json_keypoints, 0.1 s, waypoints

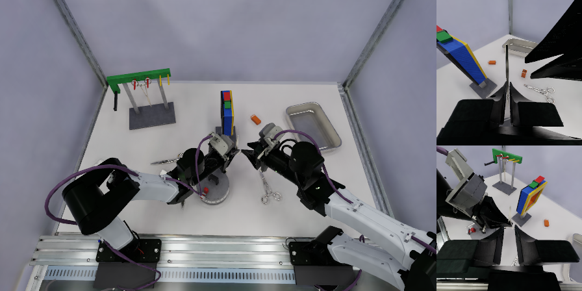R 269 -66 216, 66 74 -14, 75 -65 7, 24. L 300 -34 153, 65 -76 -6, -76 -65 -5, 4. Camera -110 12 854, 52 2 -85, 2 -100 -1
{"right": {"points": [190.0, -154.5, 233.3, 252.1, -51.0, 214.8, 285.4, -80.0, 218.1]}, "left": {"points": [222.0, 56.4, 159.5, 291.0, -42.2, 152.1, 309.4, -26.5, 153.3]}}

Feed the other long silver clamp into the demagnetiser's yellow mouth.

{"right": {"points": [190.2, -154.5, 233.0, 252.3, -51.1, 214.8, 285.5, -79.8, 218.1]}, "left": {"points": [222.1, 57.5, 160.2, 293.8, -39.0, 153.2, 308.8, -25.8, 154.4]}}
